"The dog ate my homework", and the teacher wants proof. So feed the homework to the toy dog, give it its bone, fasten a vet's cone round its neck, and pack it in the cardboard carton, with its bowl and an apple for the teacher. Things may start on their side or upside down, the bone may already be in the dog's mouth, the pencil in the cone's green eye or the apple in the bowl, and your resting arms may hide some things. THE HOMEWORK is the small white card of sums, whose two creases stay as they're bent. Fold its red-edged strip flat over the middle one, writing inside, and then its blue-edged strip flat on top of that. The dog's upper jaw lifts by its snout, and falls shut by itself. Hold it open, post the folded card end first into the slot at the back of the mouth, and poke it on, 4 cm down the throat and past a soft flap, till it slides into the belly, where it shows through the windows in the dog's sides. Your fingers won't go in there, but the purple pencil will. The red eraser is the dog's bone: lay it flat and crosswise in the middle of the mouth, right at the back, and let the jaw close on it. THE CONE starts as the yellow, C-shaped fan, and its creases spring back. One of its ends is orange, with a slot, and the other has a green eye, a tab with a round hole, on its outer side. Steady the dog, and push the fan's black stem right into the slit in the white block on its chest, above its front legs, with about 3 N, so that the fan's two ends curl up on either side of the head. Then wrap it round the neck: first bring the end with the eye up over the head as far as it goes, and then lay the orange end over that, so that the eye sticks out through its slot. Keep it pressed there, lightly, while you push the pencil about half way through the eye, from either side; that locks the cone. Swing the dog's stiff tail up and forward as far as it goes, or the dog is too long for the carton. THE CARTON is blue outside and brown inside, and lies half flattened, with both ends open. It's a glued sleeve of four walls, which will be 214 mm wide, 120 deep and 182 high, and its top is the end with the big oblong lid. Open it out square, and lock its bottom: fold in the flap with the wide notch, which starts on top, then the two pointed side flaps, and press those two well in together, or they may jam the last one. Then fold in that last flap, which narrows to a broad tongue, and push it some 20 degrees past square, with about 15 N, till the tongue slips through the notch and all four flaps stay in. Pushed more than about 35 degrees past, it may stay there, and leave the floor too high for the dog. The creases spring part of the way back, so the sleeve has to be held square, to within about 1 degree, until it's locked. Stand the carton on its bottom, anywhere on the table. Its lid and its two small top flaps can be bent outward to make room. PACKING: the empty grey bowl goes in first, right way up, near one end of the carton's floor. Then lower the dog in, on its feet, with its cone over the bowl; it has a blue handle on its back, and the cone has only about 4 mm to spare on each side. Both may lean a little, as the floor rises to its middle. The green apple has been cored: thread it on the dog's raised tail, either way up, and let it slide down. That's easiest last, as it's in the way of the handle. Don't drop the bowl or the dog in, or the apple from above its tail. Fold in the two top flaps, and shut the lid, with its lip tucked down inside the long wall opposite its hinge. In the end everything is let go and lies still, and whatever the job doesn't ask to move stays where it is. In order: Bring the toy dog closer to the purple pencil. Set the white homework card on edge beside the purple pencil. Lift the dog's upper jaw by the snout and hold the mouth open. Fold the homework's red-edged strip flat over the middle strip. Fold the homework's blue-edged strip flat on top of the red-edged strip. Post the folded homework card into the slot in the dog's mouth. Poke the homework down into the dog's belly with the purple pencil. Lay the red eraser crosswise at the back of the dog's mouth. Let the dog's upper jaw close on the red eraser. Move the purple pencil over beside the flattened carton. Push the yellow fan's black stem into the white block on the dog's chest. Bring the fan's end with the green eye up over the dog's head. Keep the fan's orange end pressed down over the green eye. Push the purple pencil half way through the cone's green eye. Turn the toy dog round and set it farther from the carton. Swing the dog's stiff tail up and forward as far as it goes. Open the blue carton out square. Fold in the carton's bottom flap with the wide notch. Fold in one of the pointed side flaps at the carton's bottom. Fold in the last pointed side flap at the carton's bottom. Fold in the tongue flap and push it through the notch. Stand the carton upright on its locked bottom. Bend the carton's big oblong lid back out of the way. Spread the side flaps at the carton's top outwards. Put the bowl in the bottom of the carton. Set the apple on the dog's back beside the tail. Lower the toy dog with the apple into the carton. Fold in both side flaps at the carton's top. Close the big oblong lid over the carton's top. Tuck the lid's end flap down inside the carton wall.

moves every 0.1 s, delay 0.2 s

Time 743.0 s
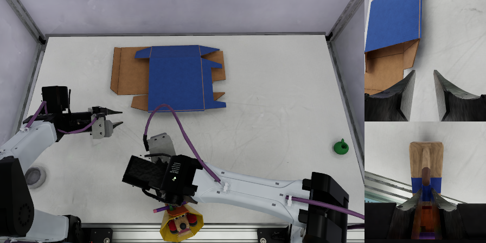C565 R490689289487593534595502531012 L453691344588538529502558419028

R509487517513532498490 L491504515528505499500
R510488517513529498490 L493504513524504500500
R511490517513526497490 L495505511521503500500
R512494517513520496490 L501512508516502500500
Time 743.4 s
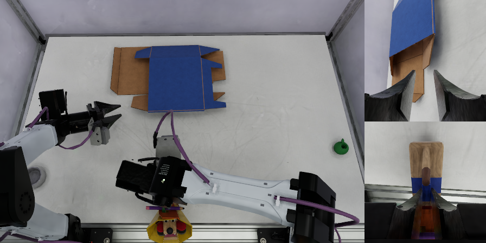C565 R490689288498594535600501503012 L451691349590528533499577437028

R512496518513515496490 L505518506511500500500
R511497519513511496490 L507519504507500501500
R510498519513507496490 L508517503504499501500
R510501519513505496490 L507513503503498501500
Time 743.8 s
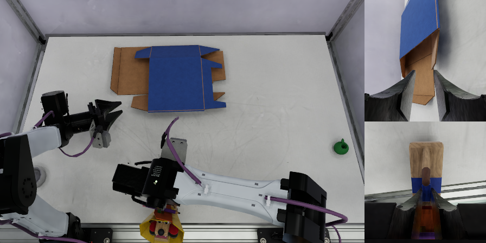C565 R490691287505594535599500484012 L451694352592522534498586449028

R510502519513503495490 L505514502501497501500
R511503519513501495490 L502515501499496501500
R511505520513501495490 L499512501499496502500
R510506520513500495490 L496510501498495502500
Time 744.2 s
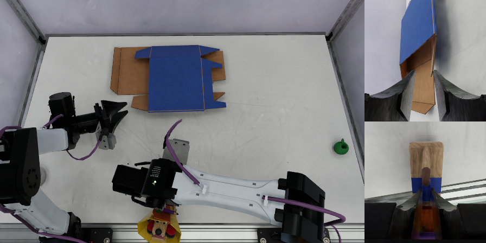C565 R490692287506594535598501479012 L455697353593520532498588453028

R509506520513500496490 L495510500498495502500
R509507520513500496490 L495511499497495502500
R511507520512501495490 L495512499497495503500
R510506521512501495490 L495513498496495503500
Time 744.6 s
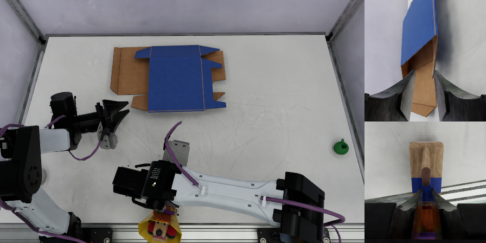C565 R490693287507593535598500480012 L456696354593518532498589454028

R510506521512501495490 L495513498496495503500
R510506521512501495490 L495513498496495503500
R510506521512501495490 L495513498496495503500
R510506521511501495490 L495513498496495503500
R510506521511501495490 L495513498496495503500
R510506521511501495490 L495511498497496502500
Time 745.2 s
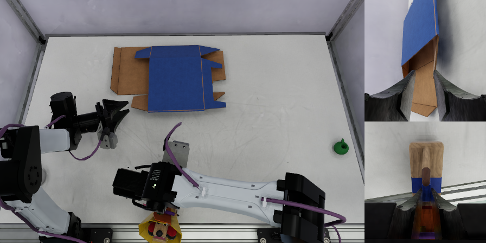C565 R490693286507593536598501480012 L456696354593519533498589454028

R510506521511501496490 L496507499498497501500
R510506521511501496490 L498503501
R510506521511501495490 L498501501
R509506520511501495490
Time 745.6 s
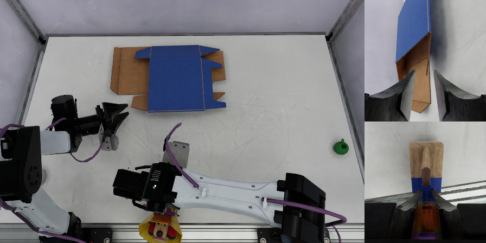C565 R490693286506593536598501481012 L455699353591521535498587452028

R509506520511501495490 L499501501
R509506521511501495490
R509506521511501495490
R509506521511501495490
R509506521511501495490
